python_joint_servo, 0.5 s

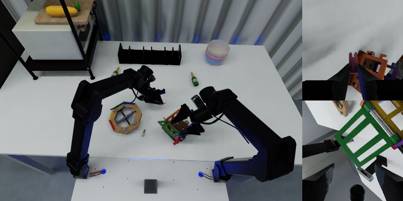R joints 18 77 57 -70 -58 29, 152 -109 177, -25 81 -54, -30 -59 -75, 69. L joints -33 119 94 -42 36 -26, 333 -39 86, -10 -65 -75, -23 -72 66, 14. Camera -171 4 853, 56 1 -83, 2 -100 1
right.servo_j([0.317, 1.337, 1.001, -1.215, -1.012, 0.515])
right.gripper.move(0.069)
left.servo_j([-0.576, 2.075, 1.638, -0.732, 0.629, -0.452])
left.gripper.move(0.014)

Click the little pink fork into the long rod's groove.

right.servo_j([0.318, 1.346, 1.012, -1.209, -1.007, 0.513])
right.gripper.move(0.070)
left.servo_j([-0.628, 1.989, 1.717, -1.140, 0.787, -1.204])
left.gripper.move(0.000)
